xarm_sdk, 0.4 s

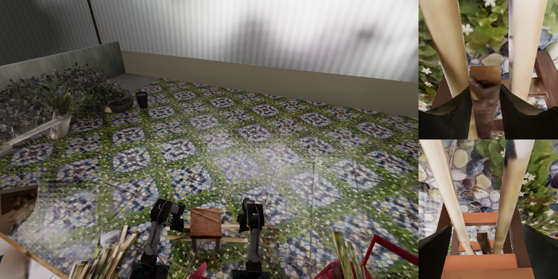R 369 -263 213, -3 5 -100, -100 -6 2, 86. L 353 184 149, -1 5 -100, 100 3 -1, 31. Camera -566 -86 1649, 82 5 -57, 6 -100 0
right.set_servo_cartesian([369.1, -262.6, 212.8, 178.6, 2.8, -86.6])
right.set_gripper_position(842)
left.set_servo_cartesian([353.4, 183.6, 149.1, -179.6, -2.8, 91.7])
left.set_gripper_position(300)

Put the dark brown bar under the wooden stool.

right.set_servo_cartesian([369.2, -262.5, 212.9, 178.6, 2.8, -86.5])
right.set_gripper_position(850)
left.set_servo_cartesian([357.3, 152.5, 125.2, -179.3, -2.8, 93.9])
left.set_gripper_position(0)
